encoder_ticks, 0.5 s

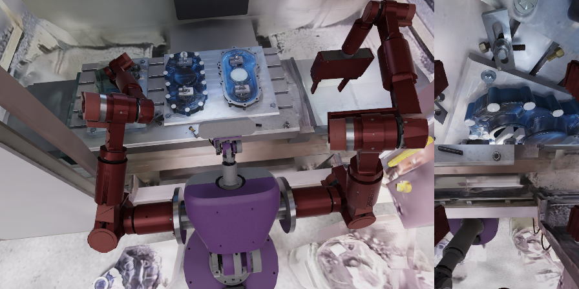R joints 113 107 -110 -80 -159 89 -15, 379 -391 389, -1 0 -100, -2 -100 0, 92. L joints 96 -107 -61 -78 132 63 -85, 557 342 142, 18 -15 -97, 89 45 9, 92. Camera -166 48 1099, 45 -3 -89, -10 -99 -2
3330,3262,792,1134,242,3059,1873,92,3139,833,1359,1164,3548,2768,1079,92

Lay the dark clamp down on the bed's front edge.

3330,3262,792,1134,242,3059,1873,92,3210,831,1365,1200,3527,2768,946,92
